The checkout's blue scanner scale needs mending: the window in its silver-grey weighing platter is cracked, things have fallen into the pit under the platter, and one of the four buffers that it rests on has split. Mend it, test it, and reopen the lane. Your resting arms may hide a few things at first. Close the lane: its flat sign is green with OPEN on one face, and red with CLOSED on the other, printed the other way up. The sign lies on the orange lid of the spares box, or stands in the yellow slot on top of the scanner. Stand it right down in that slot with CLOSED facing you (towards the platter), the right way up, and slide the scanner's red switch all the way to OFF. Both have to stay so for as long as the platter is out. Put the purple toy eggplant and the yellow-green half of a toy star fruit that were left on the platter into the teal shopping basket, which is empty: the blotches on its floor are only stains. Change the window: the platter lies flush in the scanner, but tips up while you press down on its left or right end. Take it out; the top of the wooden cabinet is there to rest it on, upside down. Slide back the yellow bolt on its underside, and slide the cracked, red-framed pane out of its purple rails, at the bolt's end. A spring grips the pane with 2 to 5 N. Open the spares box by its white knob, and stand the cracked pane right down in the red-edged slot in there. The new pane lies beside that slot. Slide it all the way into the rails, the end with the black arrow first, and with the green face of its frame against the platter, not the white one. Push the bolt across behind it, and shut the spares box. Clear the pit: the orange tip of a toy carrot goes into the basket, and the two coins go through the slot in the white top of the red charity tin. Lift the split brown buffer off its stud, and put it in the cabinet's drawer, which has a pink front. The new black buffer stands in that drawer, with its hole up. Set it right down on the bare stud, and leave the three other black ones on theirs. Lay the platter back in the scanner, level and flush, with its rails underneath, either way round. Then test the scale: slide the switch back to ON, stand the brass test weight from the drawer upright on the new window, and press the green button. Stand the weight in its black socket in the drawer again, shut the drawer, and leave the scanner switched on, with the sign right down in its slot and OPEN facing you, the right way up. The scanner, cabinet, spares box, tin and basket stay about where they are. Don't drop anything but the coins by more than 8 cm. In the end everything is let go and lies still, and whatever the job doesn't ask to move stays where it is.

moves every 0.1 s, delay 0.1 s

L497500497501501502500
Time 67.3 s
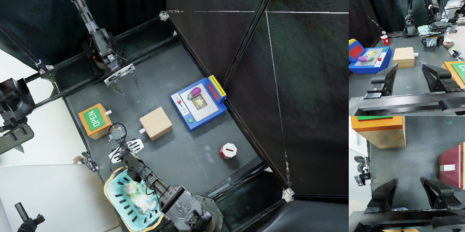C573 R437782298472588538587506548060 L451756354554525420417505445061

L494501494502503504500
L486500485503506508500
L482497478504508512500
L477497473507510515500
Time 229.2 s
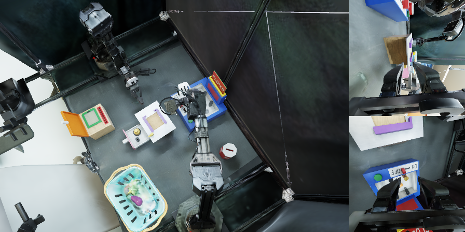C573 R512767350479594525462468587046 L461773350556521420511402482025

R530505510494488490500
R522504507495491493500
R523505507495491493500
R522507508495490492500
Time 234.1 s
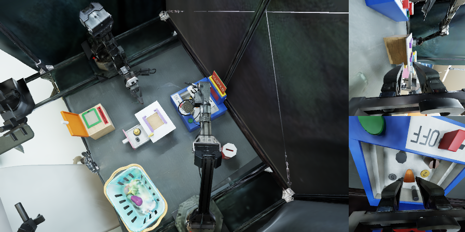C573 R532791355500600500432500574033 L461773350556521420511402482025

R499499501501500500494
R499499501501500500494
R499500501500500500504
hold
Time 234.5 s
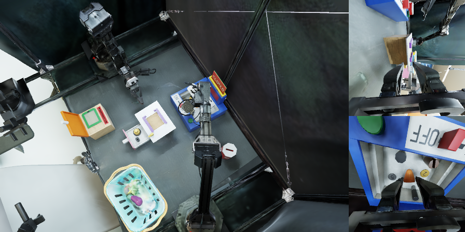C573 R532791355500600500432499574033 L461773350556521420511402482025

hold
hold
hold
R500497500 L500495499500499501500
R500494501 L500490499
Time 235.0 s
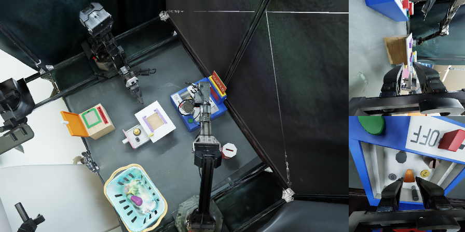C573 R532791355500600500432500574033 L461773350556521420511402482025

R500487501 L500479496498498504500
R500481501 L498471493497497507500
R500476501 L497466486497497511500
R500472501 L497465479497498513500
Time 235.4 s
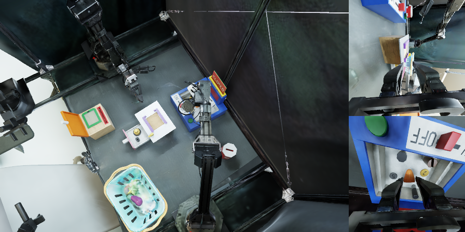C573 R532788355500600498432501574033 L461764349558523422520403486025

R497464497 L497470472499499517500
R494457492 L497475468501500519500
R487455484503500500500 L496483468502500517507
R482460476 L496489471503500515507
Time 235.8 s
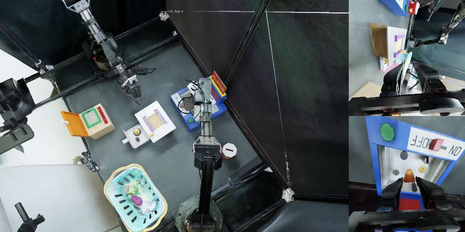C573 R531778352500600499433501574033 L460756341553536423540409486028

R479465472 L497493473503500514505
R478469470 L497495475504500513500
R479473467 L498497476505500513500
R478476466 L496499476506500513500
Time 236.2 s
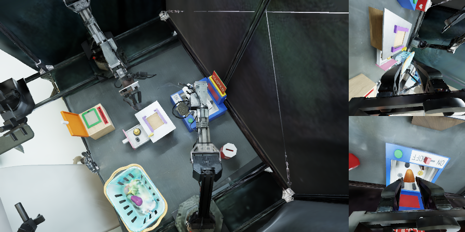C573 R524769343500600499432501574033 L460755334547548426555418482032

R484483476 L498499481504501509500
R484486474 L498499482504500508500
R483487470501499500500 L498500481505500509500
R480483465 L497501478506499510500
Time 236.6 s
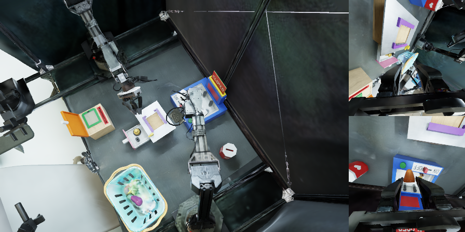C573 R518765334500600499432500574033 L459756329541558430565427478032

R483487475 L497499482504499507500
R483489474 L497500483505500507500
R483491469 L497502482506500508500
R479489464 L497503481507499510500
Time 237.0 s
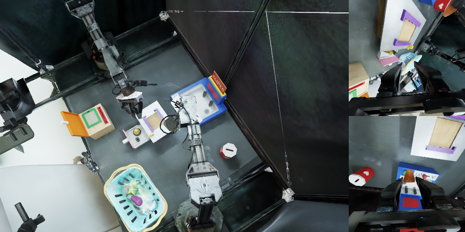C573 R512761324500600500432500573033 L459758325536567435573436475032

R483492473 L497501484505499507500
R484493473 L497501484505499507500
R484493470 L497503483506498508500
R479492464 L497504483507498510500
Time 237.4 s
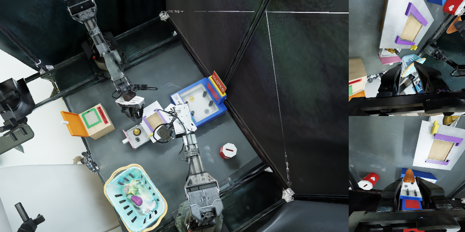C573 R505758315500600501432499573033 L458761321530576442579446472032

R483495473 L496502486505499507500
R484496472 L496502486505498507500
R484497469 L497504485506497509500
R480495464499499499500 L496504483507497510500
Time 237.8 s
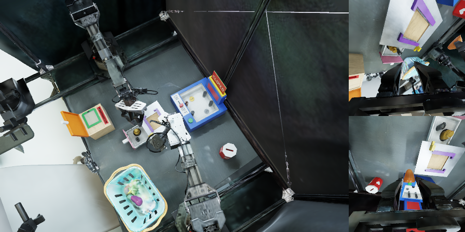C573 R499755307499600501432499573033 L458763318525582448585456471032

R484497473 L497502487505498507500
R485499472 L496502488505498507500
R484499469 L497503487506497508500
R479499462 L496505486507496509500
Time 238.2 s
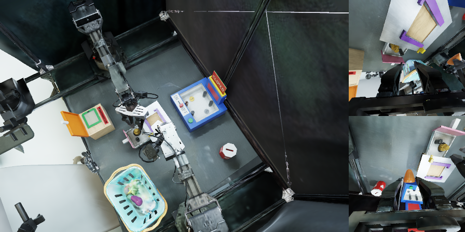C573 R493753297500600501431499573033 L457766316518588456589467470032

R485500472 L496502488505498506500
R485500472 L496503489505498507500
R485501469 L496504488506497508500
R480501463 L496506489507496509500
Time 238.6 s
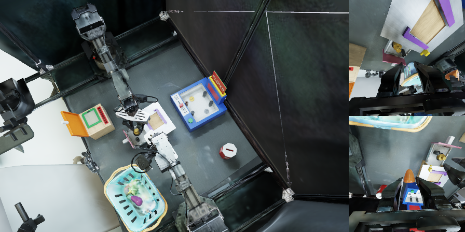C573 R486752286499600501432499573033 L457771313510593466594479472032

R485502472 L498503491505497506500
R485503473499498500500 L498502491505497506500
R485504469 L498503492506497507500
R479504463 L498505492507496509500
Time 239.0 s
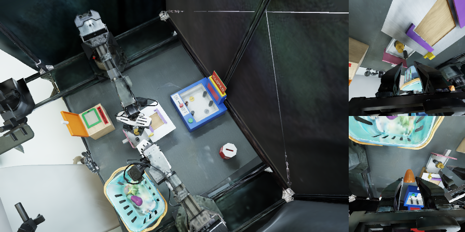C573 R479751276499600501431498572033 L456774311503596474596490473032

R484504472 L499502493505497506500
R485505473 L500500495503497504500
R484507470 L502497495502497503500
R479507463 L501498495502497503500
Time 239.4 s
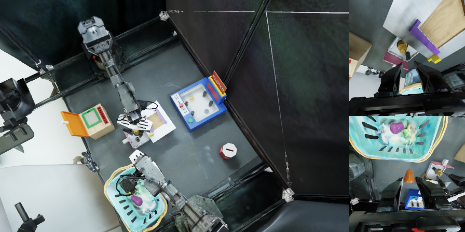C573 R473751266499600501431498572033 L455777310497598480597498475032

R485507473 L502496495501498502500
R486509474 L502495496
R485511472499500498500 L502494497
R481514464 L502494497
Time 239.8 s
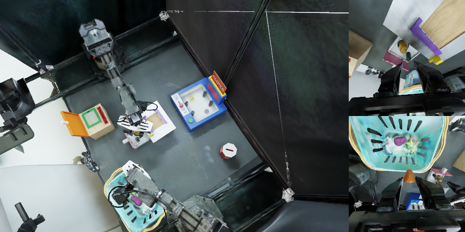C573 R466753257498600501431498572033 L454777310496598482597500475032

R486511474 L503494497
R487517477 L503494497
R487525476 L502495498
R484529470 L501496499
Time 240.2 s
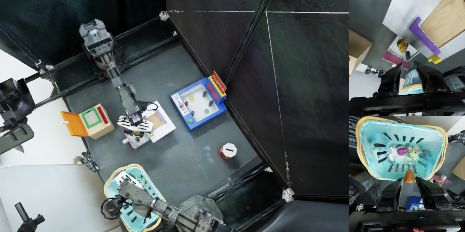C573 R461755249498600501430498572033 L455776310496598481597500476032

R486536473
R490542480499498498500
R494540486
R498542491
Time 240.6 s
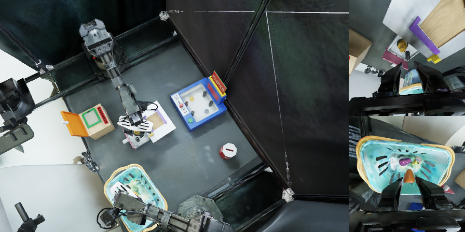C573 R455765241498600501429498571033 L455776310496598481597500477032

R500542494
R502537497 L501498499
R503532498
R504529498
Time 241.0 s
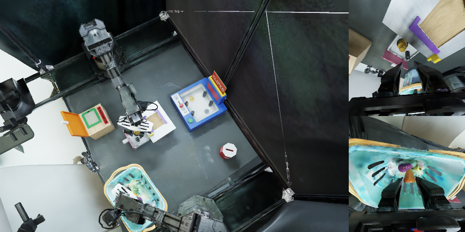C573 R454777239498600500429498570033 L455776309496598481597500477032

R504526498
R504522498
R504519498
R505517498
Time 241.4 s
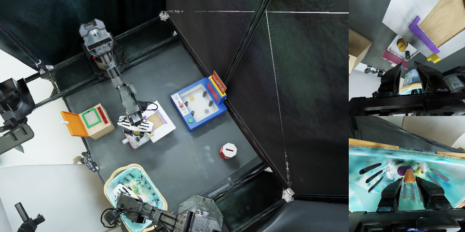C573 R454783239498600500429498570033 L455776309496598481597500477032

R506516498
R506516498
R505516498
R505515498
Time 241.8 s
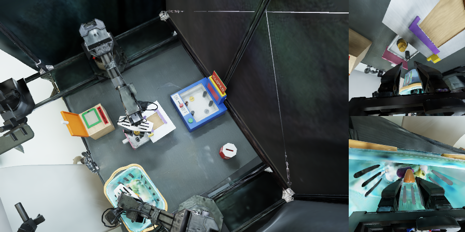C573 R454786239498600500429498570033 L455776309496598481597500477032

R506512498
R506509497
R507509497500500497500
R506508498
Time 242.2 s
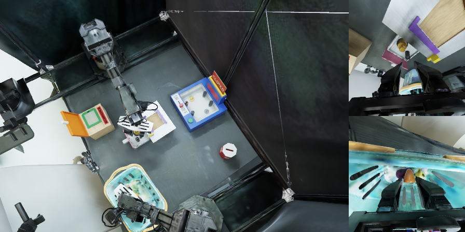C573 R453787239497600501429497570033 L455776309496598481597500477032

R507509497499500497515
R507509497499500497515
R505506497499500498510
R503503499
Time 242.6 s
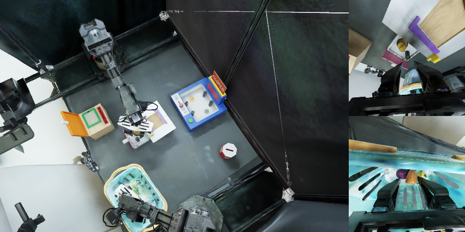C573 R455789239499600500429499570046 L455776309496598481597500477032

R503503499
R502503499
R502502499
R501502499
R502502499
R502502499
R502502499
R501502499
R502502499
R502502499
R502502499
R502502499
hold
R502502499
R502502499
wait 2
R501502500
R501495500 L499503499500500500495
R502488499 L500506499500500500495
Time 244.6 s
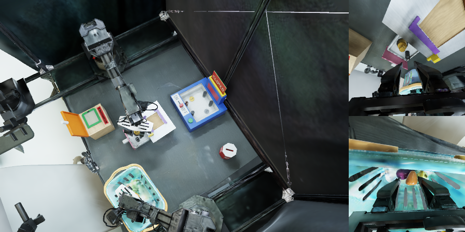C573 R455789239499600500429499570046 L455776309496598481597500477031

R500473500 L500511499
R496459501 L499517499
R494460502 L498520500
R496459506501500503500 L497522501
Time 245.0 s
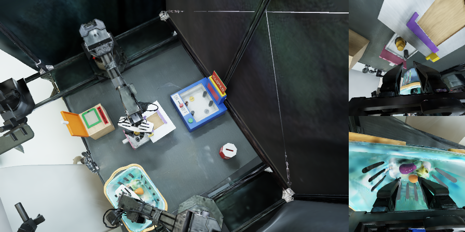C573 R457781238502600499429502570046 L456777308497598479597498477028

R498457511501501503500 L495523502502500502500
R499458513501501503500 L495521503502500502500
R504463523501502504500 L495520503503501502500
R508467531500503504500 L495520503503501501500
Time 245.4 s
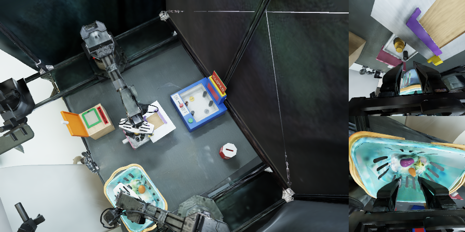C573 R458771240502600499429502570046 L456780307497597478598498478028

R511469536500504504500 L495520503503501501500
R513474539500504504500 L495518503503501501500
R514479539501503504500 L495517504503501502500
R515482540501504503500 L494516503503501501500
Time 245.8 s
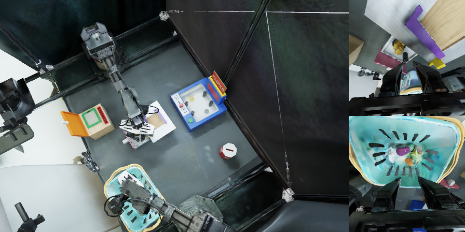C573 R463764251501600498431502572046 L456782307497598478598498478028

R510485530501503503500 L494515504503501501500
R510486531501503503500 L494513504503501501500
R512487534501502503500 L494512505503501502500
R516488541501503503500 L494513504503501502500
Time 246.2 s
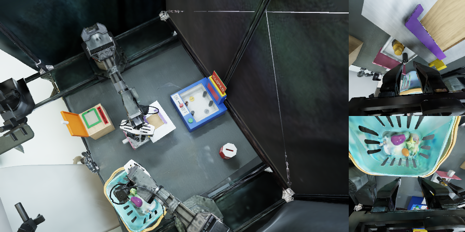C573 R469760263500600498433501574046 L457783306497598478598498478028

R512491532501503503500 L494512504503501501500
R512492532500503502500 L495512504503501501500
R512493535500502502500 L495511504
R516492541500503502500 L496508503
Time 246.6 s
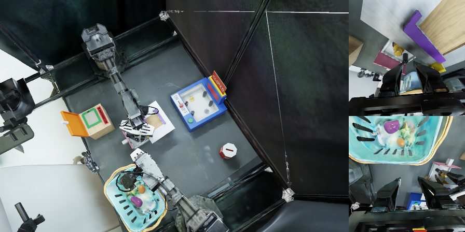C573 R475759273499600497434501575046 L455784307496598479597499477028

R513493533501504502500 L498505503
R513493532501503502495 L501503503501500500495
R514494535501502502495 L501503503501499500495
R517494541501503502490 L502503503501499501490
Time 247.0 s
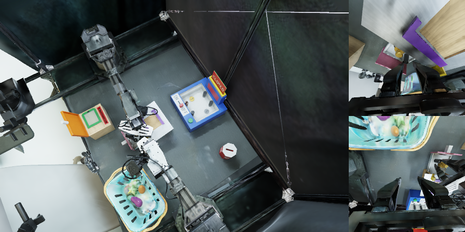C573 R479759283498600497436501577044 L454785307496598480597499477025

R514494533501503502491 L502502503501499500490
R514494532501503502494 L503501502500499500490
R515494536501503502500 L503500502500500500492
R518494542501503502500 L503500501500499500494
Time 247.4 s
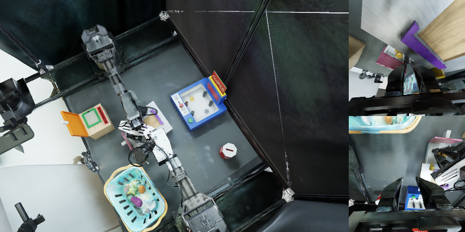C573 R485759294497600496439501579034 L454786307495598481597500477009

R515494533502503502500 L503498500500499500495
R515494532502502502500 L503498500500499500495
R515494536502502502500 L503498499499500500495
R519495541501503502500 L502498499499500500495
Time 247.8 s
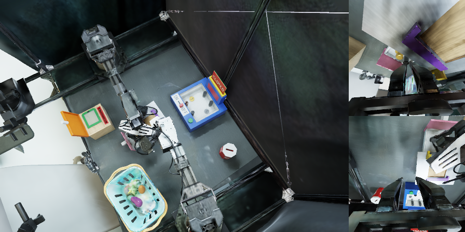C573 R490760304496600496440501580034 L454786308495598481597500477006

R516494532501503502500 L502498499499499500495
R515494532502503502500 L503498499499500500505
R516495536502502502500 L502498499
R520496541502503501500 L502498499
